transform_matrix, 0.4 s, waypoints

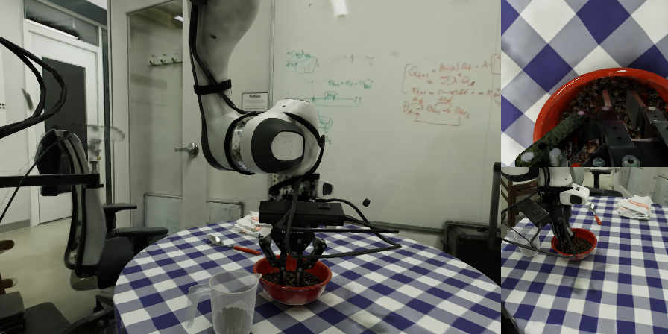R 494 -73 50, 0 0 -100, -55 84 0, 20. Camera 19 -364 323, 76 64 -9, 64 -76 2
matrix: -0.838 -0.546 0.004 0.494 -0.546 0.838 0.001 -0.073 -0.004 -0.001 -1.000 0.050; gripper: 0.020

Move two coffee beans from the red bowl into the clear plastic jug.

matrix: -0.833 -0.553 0.005 0.499 -0.553 0.833 -0.002 -0.074 -0.003 -0.004 -1.000 0.032
